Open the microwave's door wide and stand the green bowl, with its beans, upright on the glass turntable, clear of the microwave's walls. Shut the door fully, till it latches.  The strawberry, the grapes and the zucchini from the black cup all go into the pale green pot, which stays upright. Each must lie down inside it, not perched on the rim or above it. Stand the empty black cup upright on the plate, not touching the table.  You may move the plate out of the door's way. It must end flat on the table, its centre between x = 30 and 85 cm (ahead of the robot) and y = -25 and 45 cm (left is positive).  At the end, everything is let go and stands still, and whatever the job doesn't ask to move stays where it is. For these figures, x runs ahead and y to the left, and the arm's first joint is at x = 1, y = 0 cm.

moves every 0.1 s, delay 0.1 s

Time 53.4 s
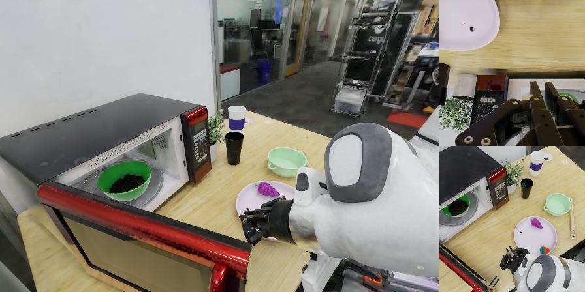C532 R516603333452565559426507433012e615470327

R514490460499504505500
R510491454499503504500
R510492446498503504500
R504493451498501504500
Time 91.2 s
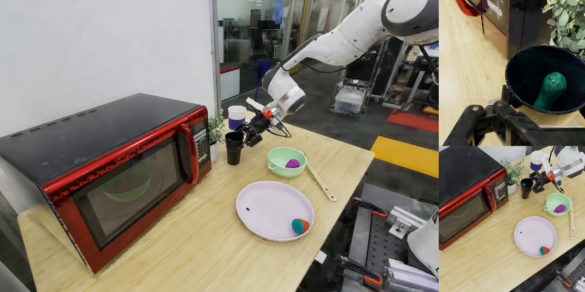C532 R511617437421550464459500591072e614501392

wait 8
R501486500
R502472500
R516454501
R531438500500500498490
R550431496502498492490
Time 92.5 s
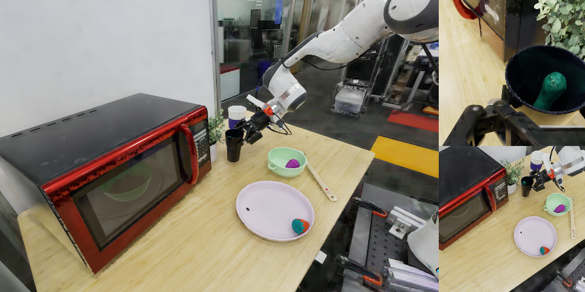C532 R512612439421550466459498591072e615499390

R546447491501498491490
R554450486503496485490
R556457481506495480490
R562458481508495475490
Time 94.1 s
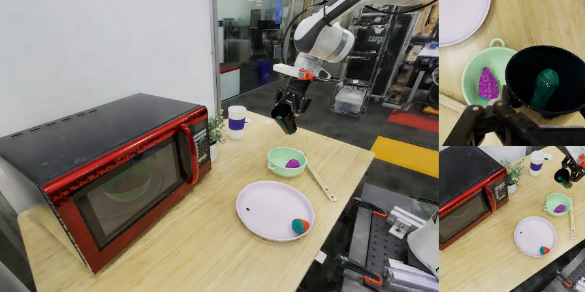C532 R561590441470594483446498584072e627472357

R542522496512498479490
R542523497513498478490
R532516497511499482490
R526516497512500481490
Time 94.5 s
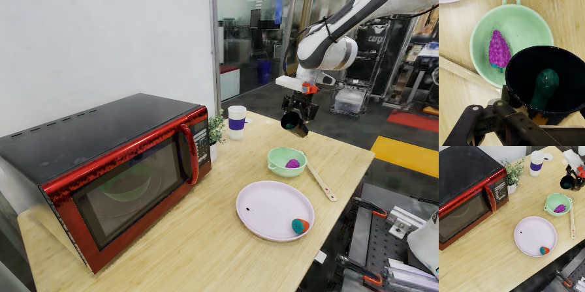C532 R573598441489599492444500583072e627471355

R524516499514500480490
R520519501517500477490
R515521502518500476490
R509522503518500476490
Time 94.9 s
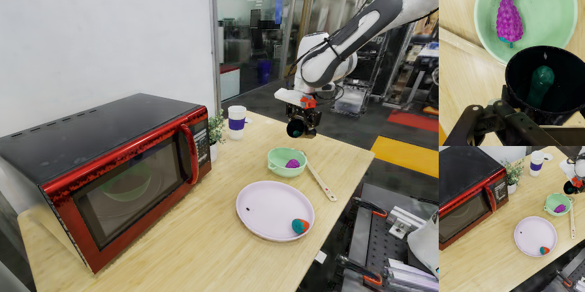C532 R580604441510599504443502582072e626472355

R505521505518500477490
R503519505518500477490
R503516505518501476490
R500510507518501476490
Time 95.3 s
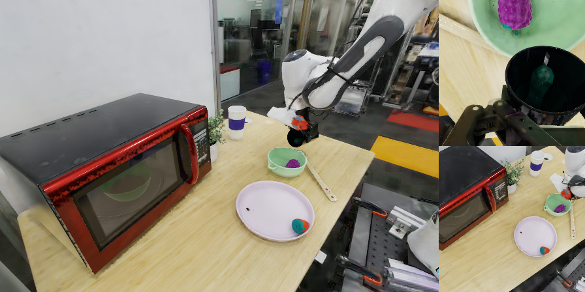C532 R582612440532593520443502582072e621474359

R497505509518501476490
R494501510517500479490
R492498511516500482490
R492496511515500484490
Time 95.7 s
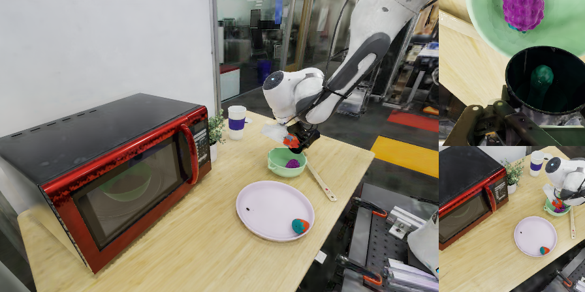C532 R582615438551580532443503582072e614478362

R492494511514500485490
R491493510514499485490
R490493509514499485490
R490493508513499486490
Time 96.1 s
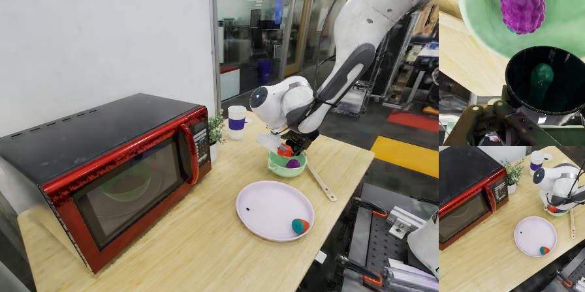C532 R581615437562567540444503583072e606482365

R489493508513499487490
R489493509512499488490e472517500
R489493509512498489490e473517499
R488493509512498489490
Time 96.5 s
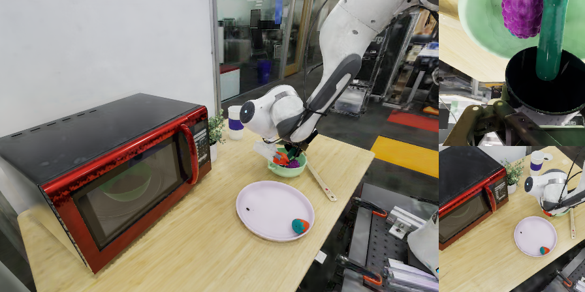C532 R580616436569558543444504583072e600486365

R488493508512498489490
R490493509511498492490
R492493511509498494490
R498488515507498497490
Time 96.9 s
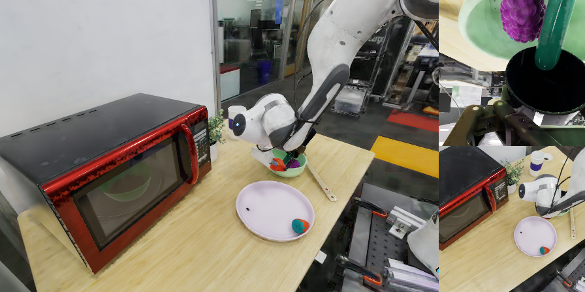C532 R578616435573550547444504583072e595490365

R504484519505498499490
R509480521504498501490
R511478521503498502490
R512476520502497503490
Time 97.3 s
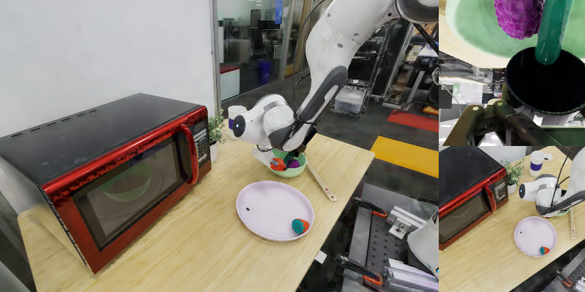C532 R580615438574548546446503584072e595490366

R513476519501496503490
R510480514501496503490
R506484509501495502490
R502487506501495501490
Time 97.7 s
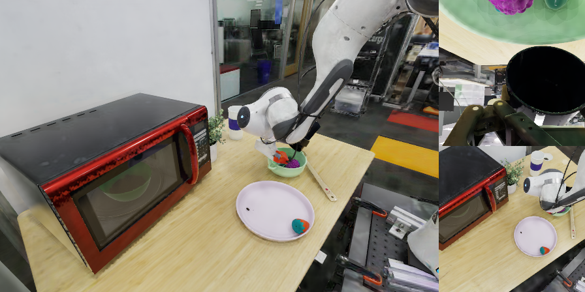C532 R584611442574550545447502585072e598488366

R500489505501495501490
R499490505502495501490
R499490506502495501490
R500491504501496500490
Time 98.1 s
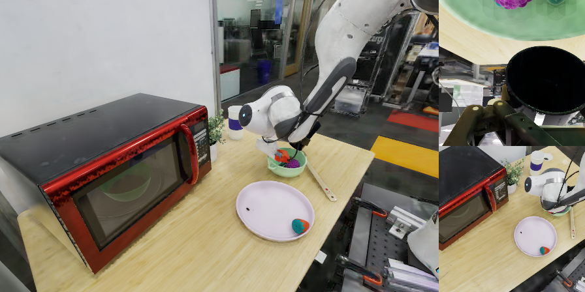C532 R584611442573550547445501584072e599487365

R500493503
R500496501
hold
hold
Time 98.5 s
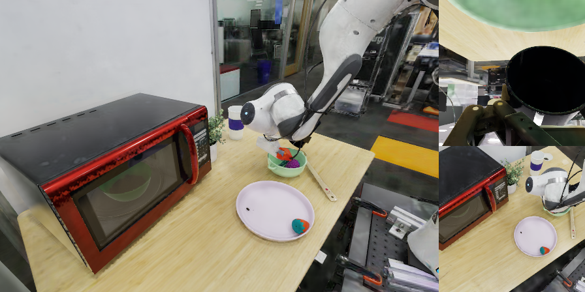C532 R584608443571550549443500582072e600485364

R500502500
R499502501
R499502501
R499502501
R499502501
R499502501
R499502501
R499502501
R498499500497500505490
R498496500493500511490
R498490499489501517490
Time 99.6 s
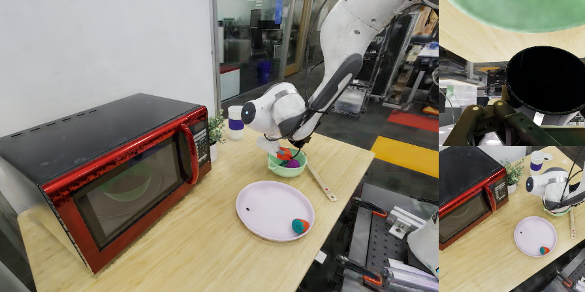C532 R583609443570552549442501582072e602484364

R501483496486502521490
R503477491484502523490
R503475488484502524490
R501476484484502525490
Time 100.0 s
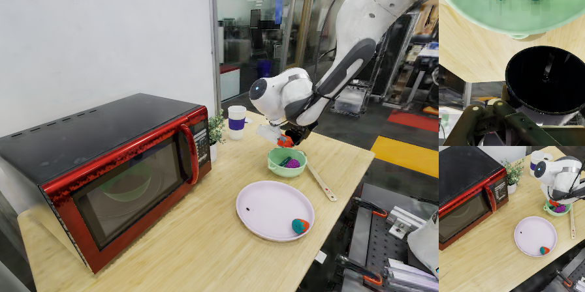C532 R582606446557572540442501582072e611479361

R498479482484502525490
R494480480484502525490
R490481480484502525490
R484482478484502526490
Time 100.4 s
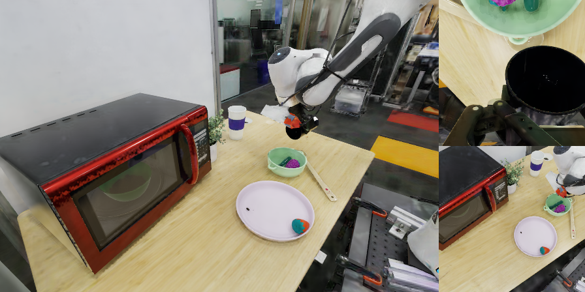C532 R580602444540587528443500582072e619473356

R478482476485503526490
R471482473485503526490
R465482470486503526490
R460483468486504526490
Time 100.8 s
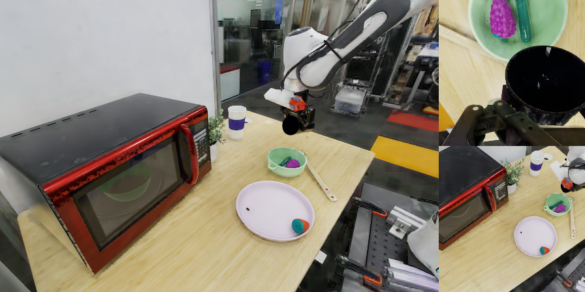C532 R572596438514599510444499583072e625470351

R459484467486504526490
R470488474490504519490
R471490473490504519490
R469491469489504520490
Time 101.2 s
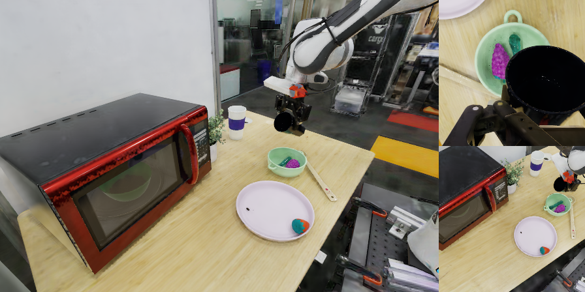C532 R562593432493600499446497584072e626469348

R466493463486504524490
R466494459486504525490
R469497455485505526490
R472499452485505526490
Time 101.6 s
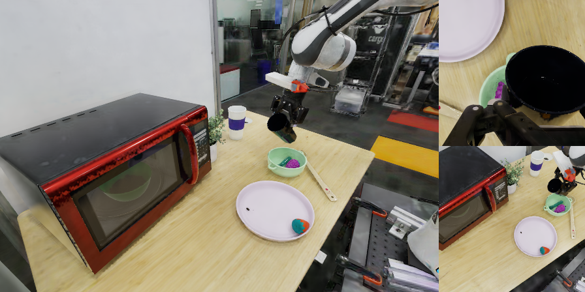C532 R552592423470594486449497586072e627469347

R476502449485505526490
R479504446485504526490
R483506444485504525490
R485506444484504525490
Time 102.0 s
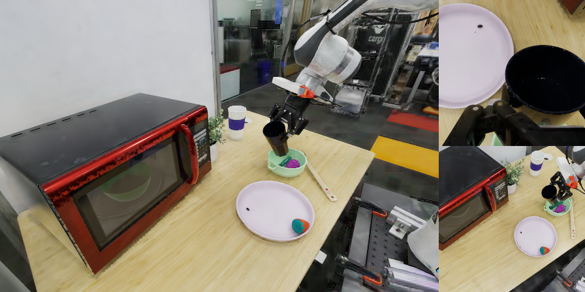C532 R546596410448582476453496588072e627469346

R488502457488503520490
R487503459488503519490
R484505459488504520490
R483505463488504518490
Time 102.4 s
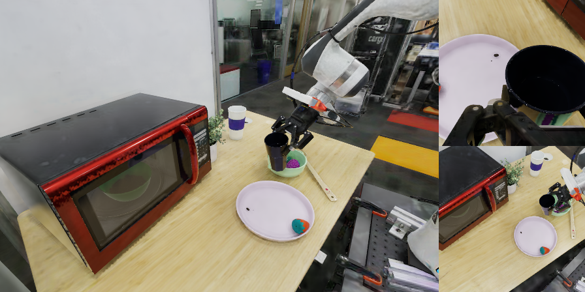C532 R545599400435570470455497589072e627469346

R480513465489503516490
R477517469490503515490
R474518473491503513490
R474520480493503510490
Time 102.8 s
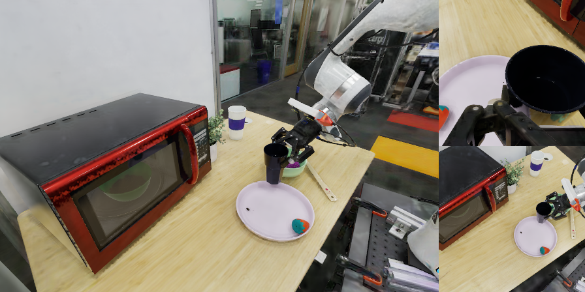C532 R542604390426558465456498590072e624470350

R476519486494502506490
R476515491495502505490
R476511495496502504490
R477507498497503504490
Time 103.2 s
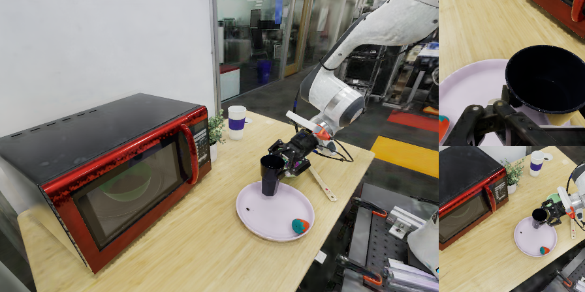C532 R538611385424554464456499590072e619473356

R481506500497503503490
R484506501497503503490
R486507502497503502490
R487508502497503502490
